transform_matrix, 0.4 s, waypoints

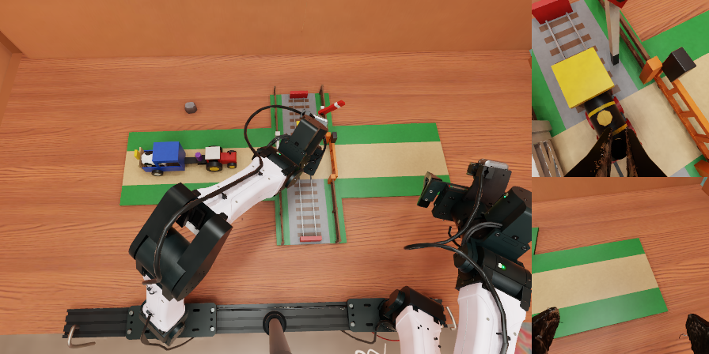R 258 -359 185, 79 -20 -58, -25 -97 0, 96. L 399 -77 68, 55 -33 -77, -49 -87 3, 13. Camera 61 35 795, 34 -1 -94, -3 -100 0
right matrix: 0.560 -0.249 0.790 0.258 -0.142 -0.968 -0.205 -0.359 0.816 0.002 -0.578 0.185; gripper: 0.096
left matrix: 0.682 -0.487 0.546 0.399 -0.359 -0.873 -0.329 -0.077 0.637 0.029 -0.771 0.068; gripper: 0.013

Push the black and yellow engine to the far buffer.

right matrix: 0.560 -0.249 0.790 0.258 -0.142 -0.969 -0.205 -0.359 0.816 0.002 -0.578 0.184
left matrix: 0.679 -0.479 0.556 0.464 -0.364 -0.878 -0.312 -0.069 0.637 0.009 -0.771 0.069; gripper: 0.000
